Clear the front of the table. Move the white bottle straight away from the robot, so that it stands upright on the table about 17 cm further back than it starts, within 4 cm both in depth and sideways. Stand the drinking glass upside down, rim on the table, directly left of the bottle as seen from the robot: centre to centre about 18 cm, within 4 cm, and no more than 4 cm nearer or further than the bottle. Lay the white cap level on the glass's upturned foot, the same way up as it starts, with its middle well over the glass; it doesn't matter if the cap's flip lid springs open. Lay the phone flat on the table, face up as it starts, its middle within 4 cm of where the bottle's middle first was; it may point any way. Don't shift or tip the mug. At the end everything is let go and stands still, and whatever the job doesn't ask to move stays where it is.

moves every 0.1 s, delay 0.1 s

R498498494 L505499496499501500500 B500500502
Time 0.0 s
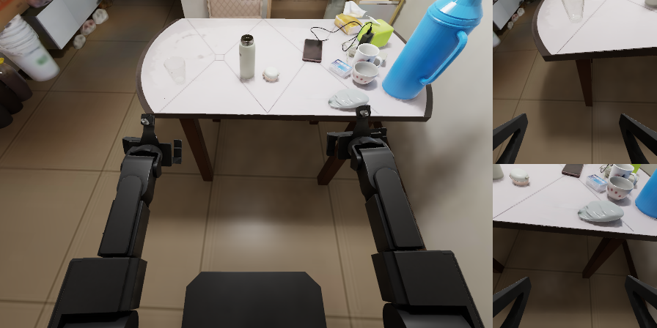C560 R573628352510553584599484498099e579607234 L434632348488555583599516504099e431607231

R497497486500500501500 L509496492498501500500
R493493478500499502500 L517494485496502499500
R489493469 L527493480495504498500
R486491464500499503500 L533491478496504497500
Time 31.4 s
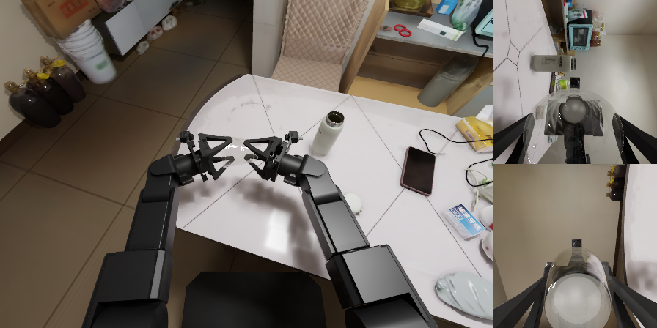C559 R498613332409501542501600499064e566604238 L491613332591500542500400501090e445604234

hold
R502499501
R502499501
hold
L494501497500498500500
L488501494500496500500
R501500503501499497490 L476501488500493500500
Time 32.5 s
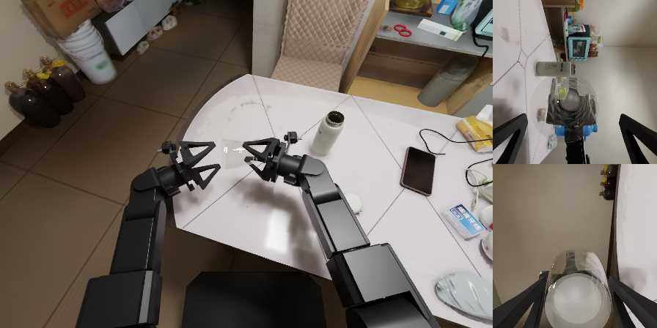C559 R499615332409507541507600498064e568603239 L480613326585499553499400501099e443604223

R507500515504497487490 L468500486500491501500
R507503517504497483490 L467499485500491500500
R509500521505496480490 L469500486500493501500
R511499523506497480490 L475501489500494501500
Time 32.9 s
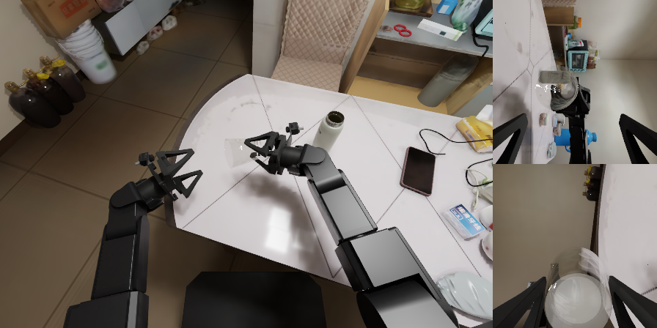C559 R501618336410521538523597501064e573601245 L469613322579499562498400500099e441603215

R510497523506496480490 L486499495500497501500
R509499521505496480490 L494499497
R509499522505496480490 L497500498
R510501523505496480490 L497501498
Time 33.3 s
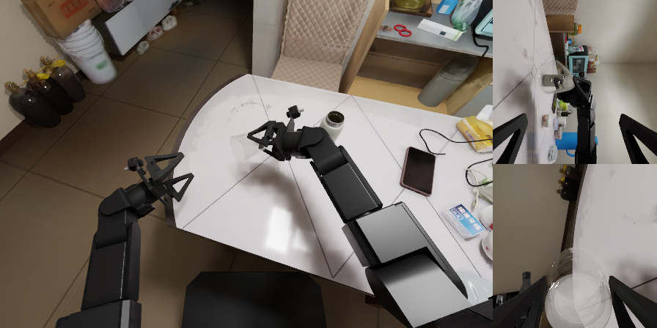C559 R505620345419546536552585508064e578597257 L464613320576499565499400500099e440602212

R511503522504496480490 L497501498
R512505522504497479490 L497501498
R513505522504497479490 L497501498
R512505522503496480490 L498501499
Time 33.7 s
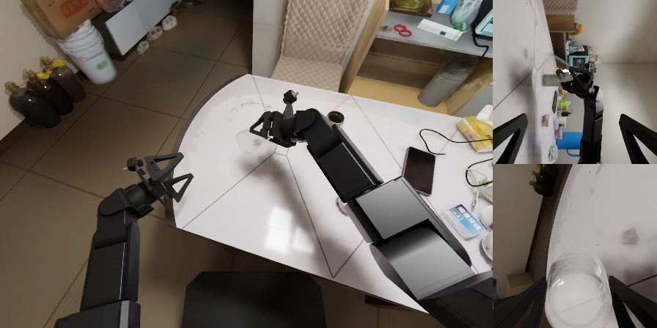C559 R509622353433565535573567516064e580591268 L463613319576500565500400500099e440602211

R512504523504497479490
R514504524504497479490
R513505522503497480490
R514506523503497479490
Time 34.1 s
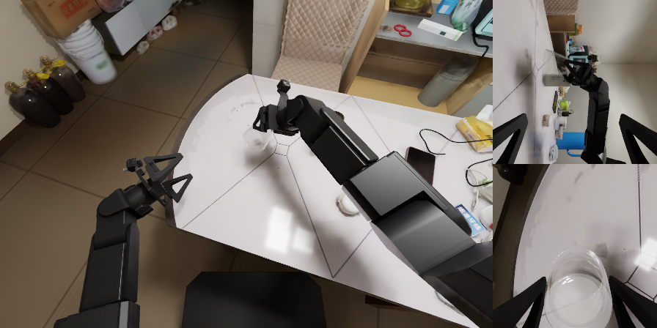C559 R512624359449578535586547521064e579585277 L463613319576500565500400500099e440602211

R512505522503497479490
R511505522504497479490
R506507521504497482490
R505510519503497483490
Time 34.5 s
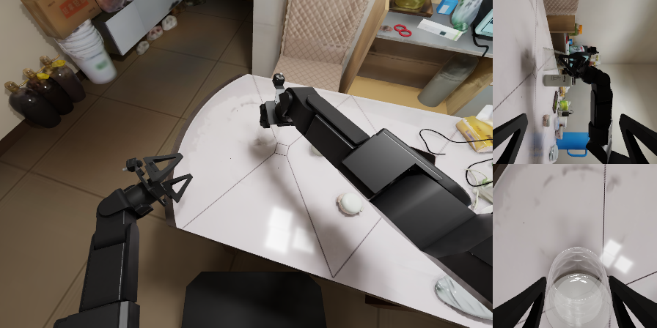C559 R519628368474589538595516527064e577577287 L463613319576500565500400500099e440602211

R504508512501498489490
R503508508501499494490e490497505
R504510506501500496490e491500502
R500511504500501497490
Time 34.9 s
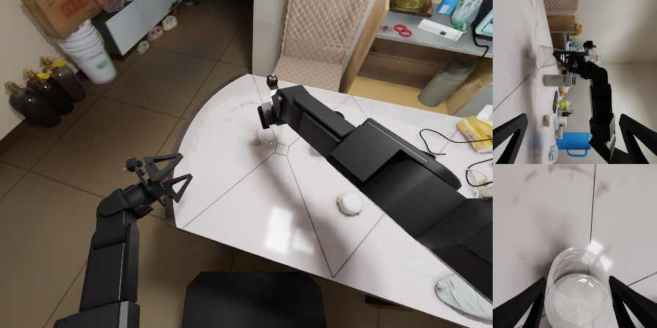C559 R520632372486591540595502530064e573574291 L463613319576500565500400500099e440602211

R501510504500500497490
R502505505
R502502505
R500500506
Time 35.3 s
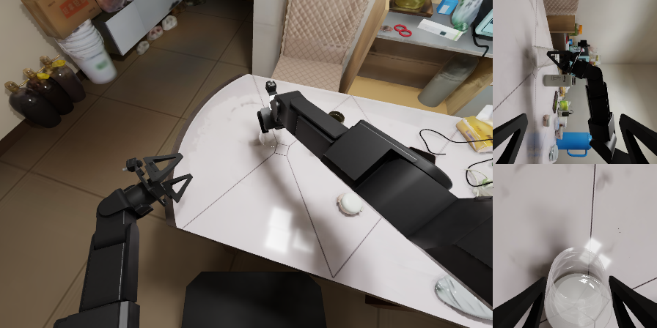C559 R521637372488592538596500529064e570574292 L463613319576500565500400500099e440602211

R498501505
R498502505
R498499505
R500499503
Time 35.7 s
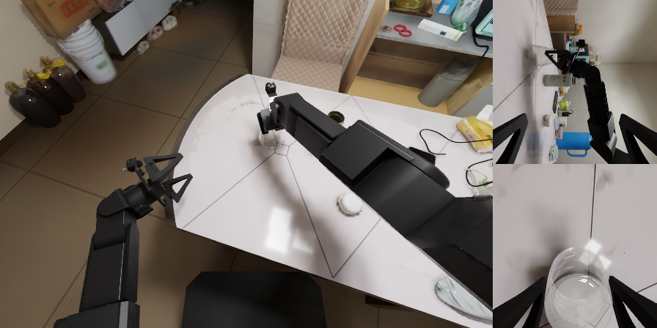C559 R521639373487591539595500530064e569574292 L463613319576500565500400500099e440602211

R501499502
R501499502
R501499502
R501499502
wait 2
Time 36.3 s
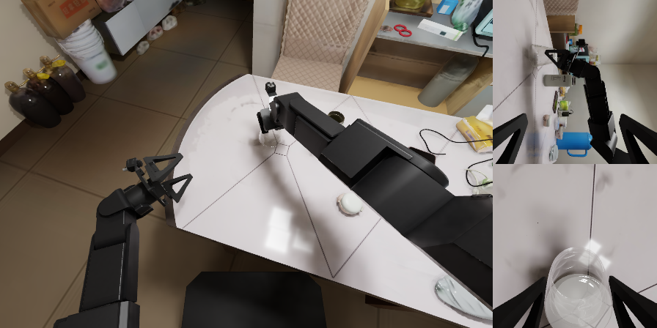C559 R521639373488591539595500530064e569574292 L463613319576500565500400500099e440602211

hold
hold
R499499500501500499537
R500499500501500500537
R498499500500500500531
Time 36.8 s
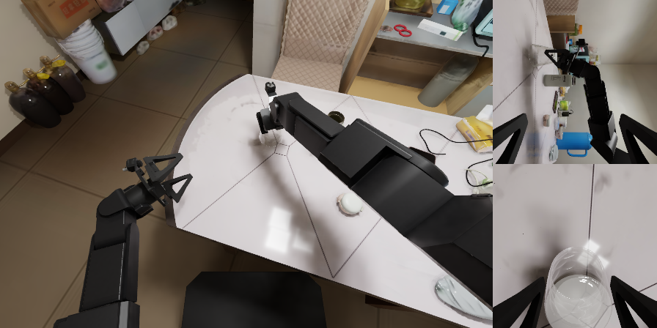C559 R521639374489591540595499530068e569574293 L463613319576500565500400500099e440602211

R499500499500500500511
hold
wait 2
R502494495499503500500
R503487492499505500500
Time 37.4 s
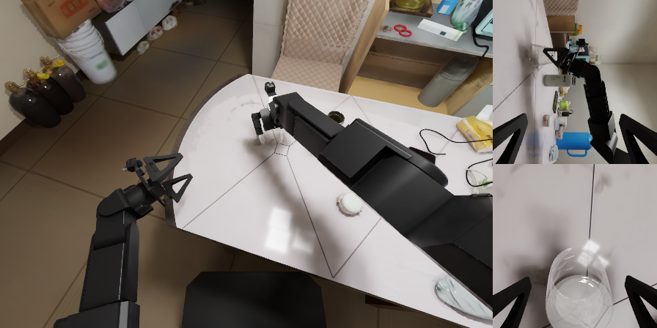C559 R521639373490591540596498529098e569574292 L463613319576500565500400500099e440602211

R502474488502506501500
R508471482502509501500
R515471469501508501500
R517467463502506502500
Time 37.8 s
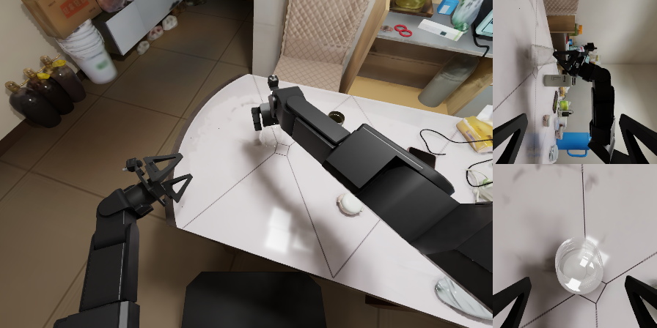C559 R522634366495592540598498518098e573581288 L463617318576500565500400500099e440607210

R517474463503499502500
R517485465503494501500
R520493466502494500500
R515497475501496500500
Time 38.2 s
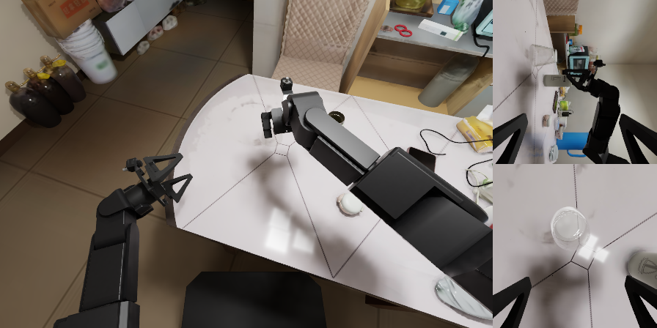C559 R528626353493591541598499518098e584586279 L463617318576500565500400500099e440607210

R516500475501495500500
R518501472501493500500
R524503465500492500500
R521505474499495499500
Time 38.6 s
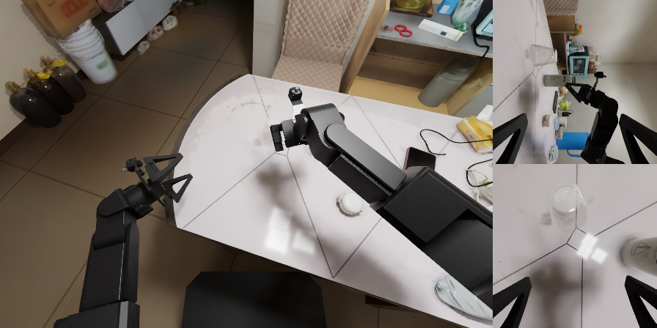C559 R534626343489590541596499527098e594587271 L463617318576500566500400500099e440607210

R520502477500496500500
R520501475500495501500
R527503468500494500500
R526505477
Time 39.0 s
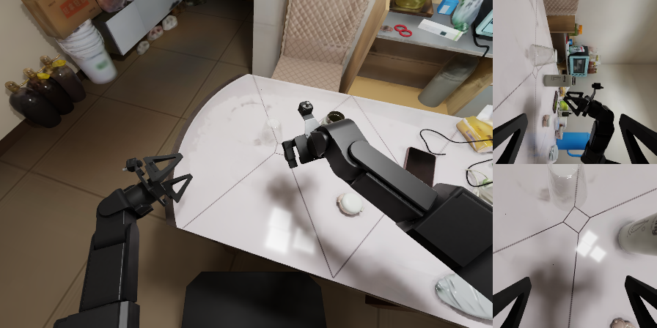C559 R540628334486591540594499535098e604586263 L463617318576500566500400500099e440607210

R524502480500498500500
R524500479501496501500
R532501473500496500500
R529505478
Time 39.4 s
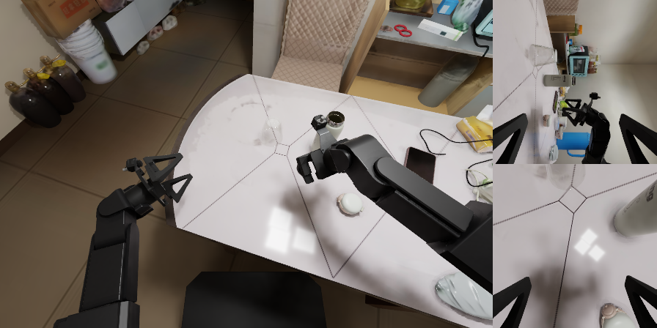C559 R548630325483590539591499541098e613584255 L463617318576500566500400500099e440607210

R524502481500498500500
R522500480501496501500
R534503472500496499500
R529503479
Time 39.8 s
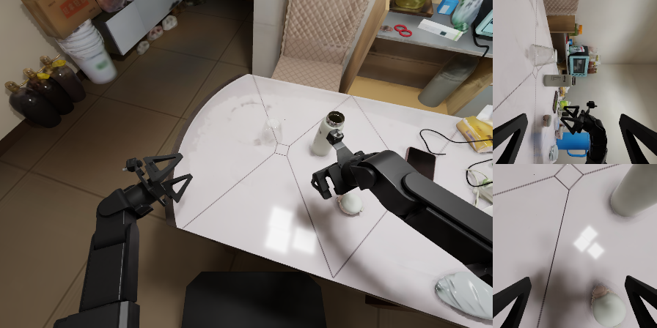C559 R556632317481590538589499546098e622579247 L463617318576500566500400500099e440607210

R526502482500498499500
R523502481501495501500
R532506476499496499500
R529504483
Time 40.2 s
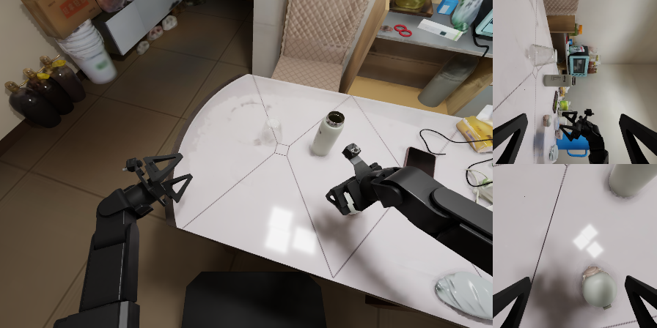C559 R565634309478590537586499551098e630572239 L463617318576500565500400500099e440607210

R520503491500499499500
R516503494501497500500
R521507491
R524507493499500498500
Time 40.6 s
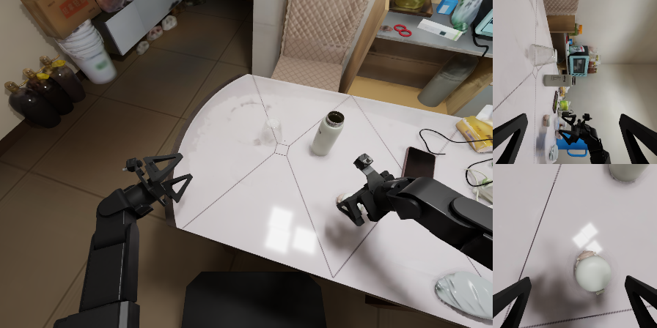C559 R571631306477590537583499555098e634562237 L463613319576500565500400500099e440602211

R518506494
R516505497499500499500
R515504499
R516505501
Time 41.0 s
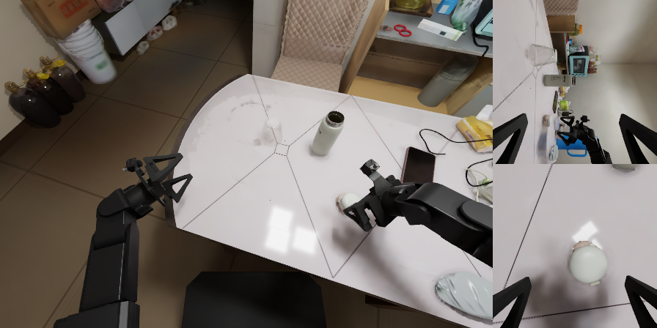C559 R574633304476590536582499557098e636559235 L463613319576500565500400500099e440602211

R516505500499500498500
R515505500
R514503501
R510501501
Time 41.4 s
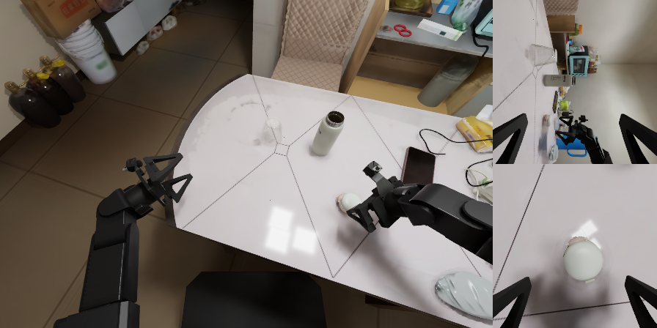C559 R577635304476590535581499558098e637558235 L463613319576500565500400500099e440602211

R507499501
R507499500
R506499501
R504499501
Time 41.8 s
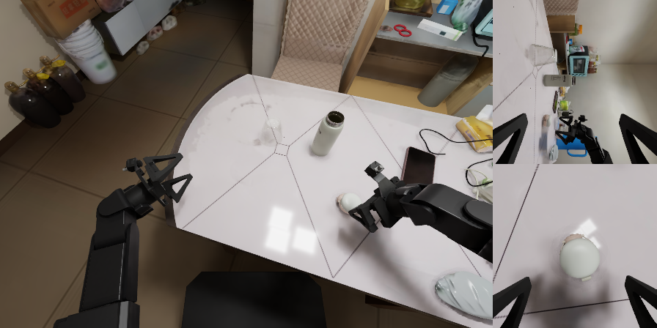C559 R578635304477591535582499558098e637558235 L463613319576500565500400500099e440602211

hold
hold
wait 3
R499506501
R498512503500499501500
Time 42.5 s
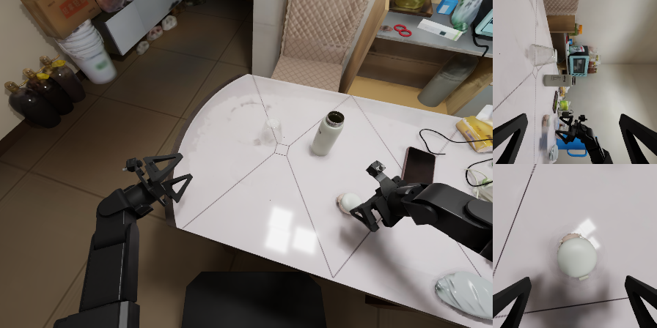C559 R579635304477591535582498558098e637557235 L463613319576500565500400500099e440602211

R496521506
R492524508
R490519506
R491514507
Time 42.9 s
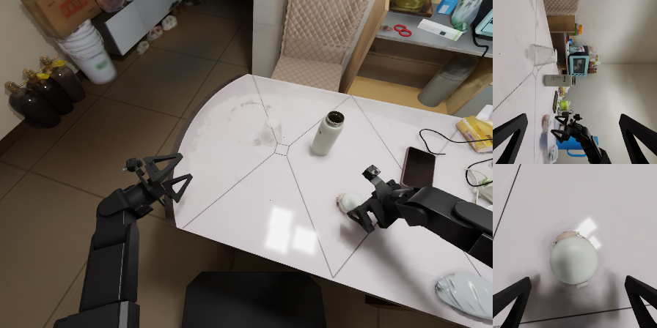C559 R579642305476591534582500557098e635561236 L463613319576500565500400500099e440602211

R493511508
R492510506
R491508504
R492507504
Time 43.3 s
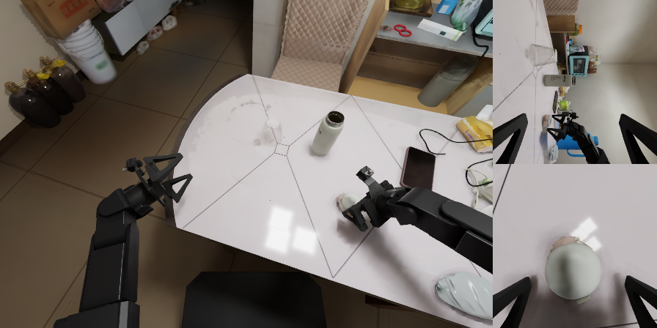C559 R578646306477591534582500557098e633564237 L463613319576500565500400500099e440602211

R493507505
R491507505
R492505504
R492505504
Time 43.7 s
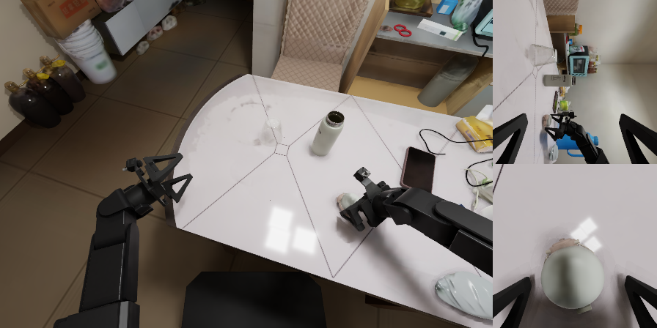C559 R578649307477591534582500557098e631566238 L463613319576500565500400500099e440602211

R492505505
R492504505
R492502503
R493500502
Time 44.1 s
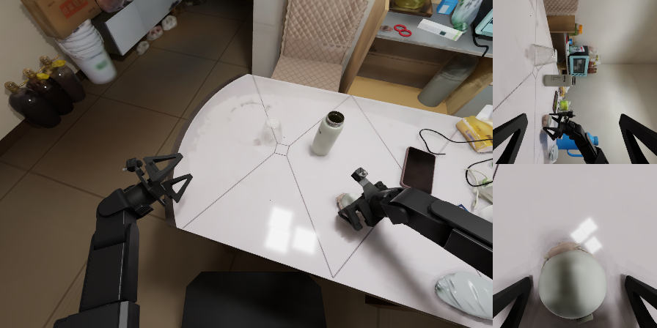C559 R578651308477591534582500557098e630567239 L463613319576500565500400500099e440602211

R493500502
R493500502
R493500502
R494500502
R497500501
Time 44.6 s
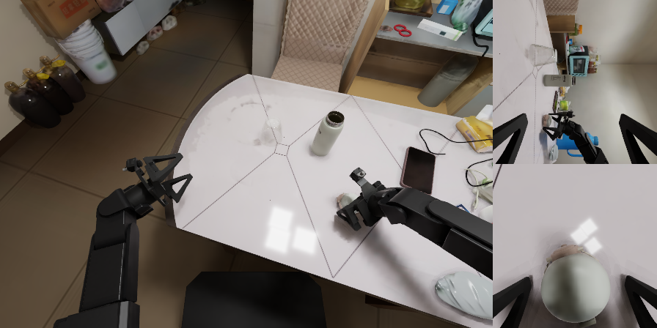C559 R577651308477591534582499557098e630567239 L463613319576500565500400500099e440602211

hold
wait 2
R500499500500500501495
R500499500500500501495
R501500500499500500492
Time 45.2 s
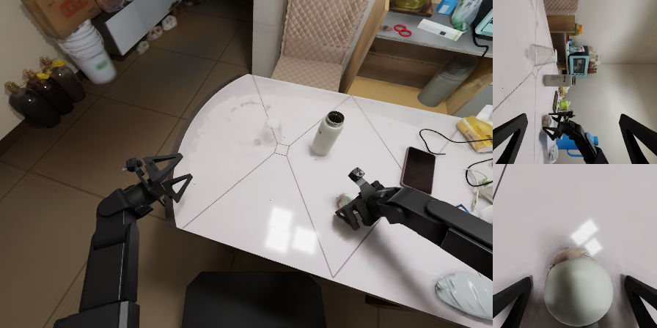C559 R576651308476591535581499558098e630568240 L463613319576500565500400500099e440602211

R501500500499500500492
R500499501500500500492
R499499500500500501492
R499499499500500500492
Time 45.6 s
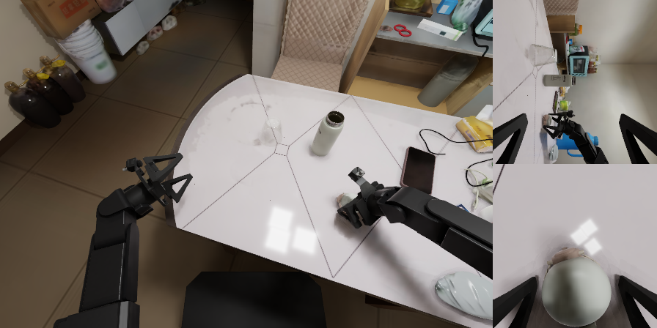C559 R576651309476591535581499558084e630568240 L463613319576500565500400500099e440602211

R500500499500500500492
R499500499500500500492
R500500499500500500492
R499500499500500500492
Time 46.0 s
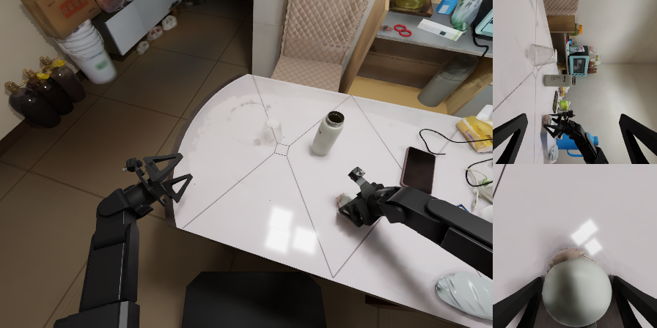C559 R576651309476591534581499558071e630568240 L463613319576500565500400500099e440602211

R500500499500500500492
R499499500500500500492
R500499500500500500492
R500500500500500500492
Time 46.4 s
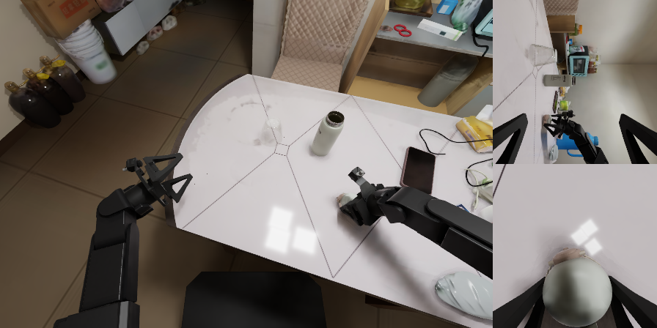C559 R576651309476591534581499558060e630568240 L463613319576500565500400500099e440602211

R500500499500500500492
R500499500500500500495
R500499500500500500495
R500495501500500500506
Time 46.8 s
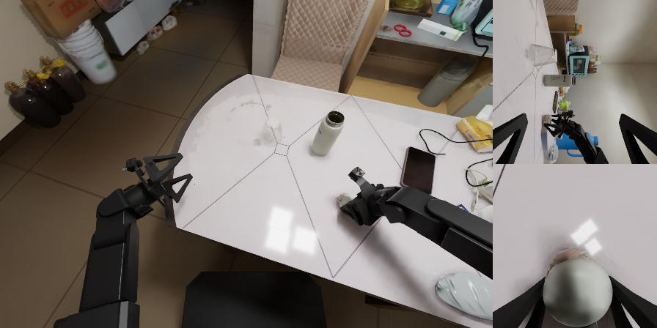C559 R576651309476591534581499558059e630568240 L463613319576500565500400500099e440602211

R500491500
R498481502
R495473504
R488464513501501500500
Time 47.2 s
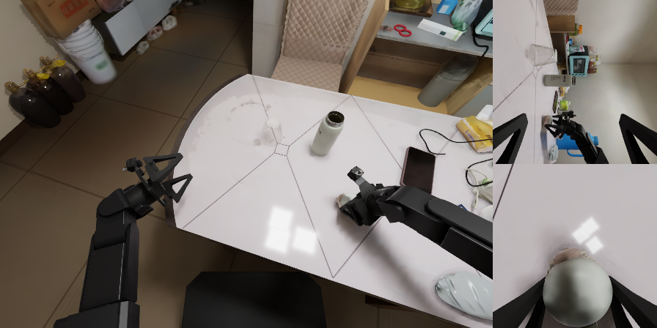C559 R575648308476592532581500558059e630567240 L463613319576500565500400500099e440602211

R480460520501501499500
R470462530
R464469532503500502500
R465477528
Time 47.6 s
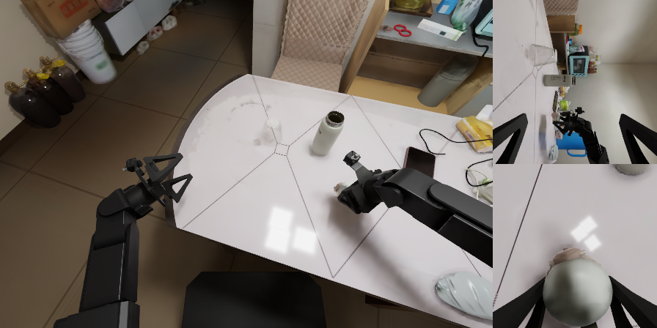C559 R569638313480593531582499557059e629567244 L463613319576500565500400500099e440602211

R476483519
R478485519502500500500
R476487519
R466483526501500500500
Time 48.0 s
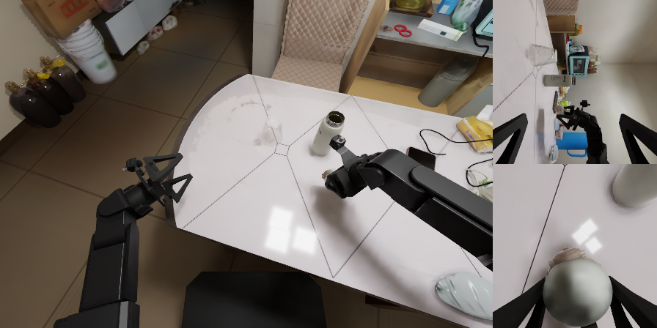C559 R561638318481593531583499556059e624576249 L463617318576500565500400500099e440607210

R475486521
R480489520
R482491520499501498500
R474487527
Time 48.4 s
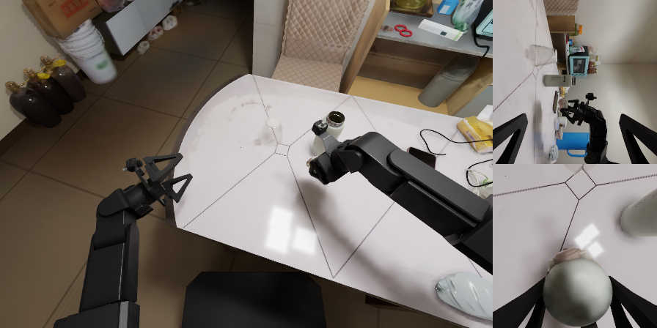C559 R550632325480593531583499556059e617580257 L463617318576500565500400500099e440607210

R476487522
R482491522501500499500
R485494524499501497500
R478490533500502498500
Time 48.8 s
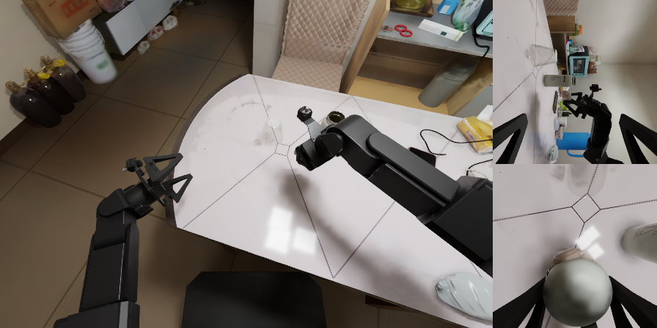C559 R541629334481594530583499556059e608581266 L463617318576500565500400500099e440607210

R480489526
R485494525500501499500
R489498528498501497500
R485496536499502497500
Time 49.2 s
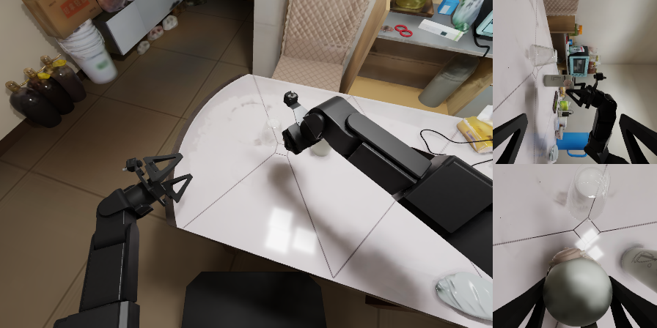C559 R534626343483594530584498555059e600581275 L463617318576500565500400500099e440607210

R485492528
R488496526500501498500e483486524
R490500529e481483527
R487498536498501497500
